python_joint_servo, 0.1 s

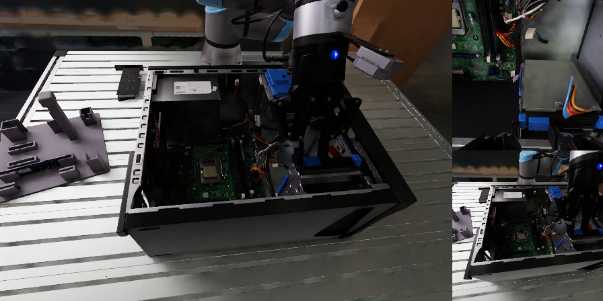R joints 80 -90 131 -167 -83 -8, 554 71 187, 60 0 -80, 0 100 0, 39. Camera 755 -111 474, -60 13 -79, 12 99 7
arm.servo_j([1.400, -1.572, 2.280, -2.918, -1.450, -0.139])
arm.gripper.move(0.039)

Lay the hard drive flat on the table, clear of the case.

arm.servo_j([1.394, -1.697, 2.168, -2.683, -1.448, -0.144])
arm.gripper.move(0.000)
